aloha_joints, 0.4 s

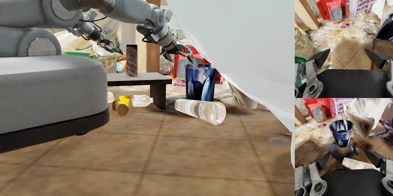R joints -92 68 23 114 20 -28 7, 414 -219 200, 79 10 -61, 14 -99 1, 101. L joints 92 -76 -29 -115 -10 30 1, 422 215 212, 81 -11 -58, -14 -99 -2, 101. Camera -665 -1102 339, 69 70 -21, 71 -70 1
[1.602, -1.320, -0.506, -2.015, -0.169, 0.529, 0.023, 1.00, -1.601, 1.194, 0.404, 1.994, 0.349, -0.484, 0.124, 1.00]

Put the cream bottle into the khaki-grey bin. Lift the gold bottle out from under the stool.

[1.600, -1.199, -0.511, -1.975, -0.177, 0.488, 0.152, 0.74, -1.693, 1.089, 0.410, 1.967, 0.360, -0.352, -0.022, 0.80]
